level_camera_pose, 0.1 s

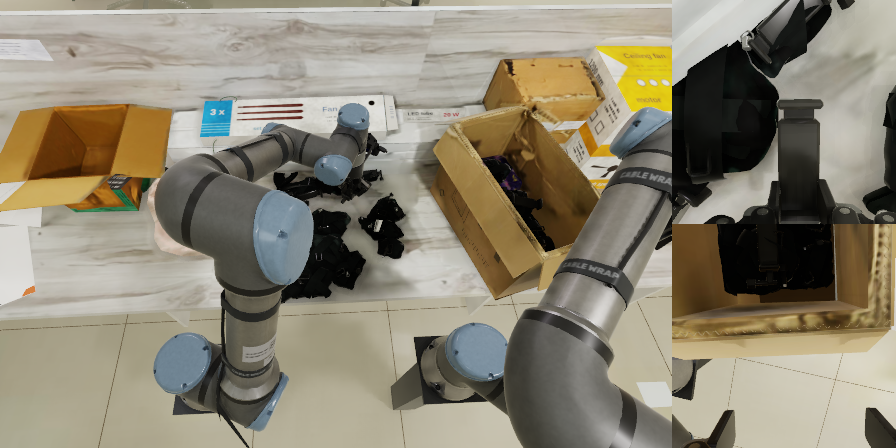R 602 666 328, -6 99 -9, 96 8 26, 88. L 51 943 650, 0 100 -1, 83 -1 -56, 28. Camera 1007, 1 87 50, 100 -2 0
R651667332494599491596508526088 L513736412500600499583499444028

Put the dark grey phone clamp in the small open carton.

L503707410500600499588499452000
